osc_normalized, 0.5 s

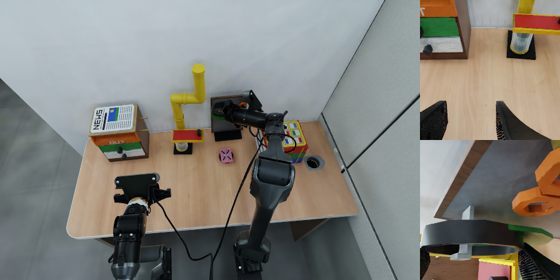R 483 -111 205, 62 69 -37, 2 -48 -87, 80. L 206 162 193, 76 3 -65, 3 -100 0, 44. Camera -118 -34 916, 55 -2 -83, -7 -100 -2

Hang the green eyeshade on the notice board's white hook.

[0.033, 0.004, -0.082, 0.000, 0.000, 0.000, -0.49, 0.000, 0.000, 0.000, 0.000, 0.000, 0.000, 0.10]
